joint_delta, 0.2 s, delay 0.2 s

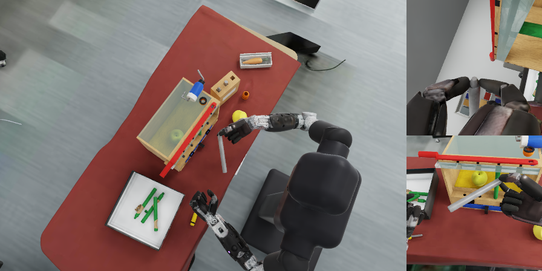R joints -22 -26 18 -114 -110 28 -41, 387 -93 236, 54 79 29, 33 12 -94, 11, tips 19 20 140, 20 58 144, 4 36 87, -12 31 84, -31 30 83. L joints -11 16 -21 -92 35 -34 -7, 349 134 204, 20 -61 77, 86 48 16, 31, tips 14 18 140, 13 72 146, 15 37 84, 30 31 80, 47 27 75. Camera 324 192 1409, 10 -21 -97, -91 -42 0

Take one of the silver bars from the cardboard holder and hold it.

R477695603627426366553489t500500500i500500500 L505487513498494510487507t500500500i500500500
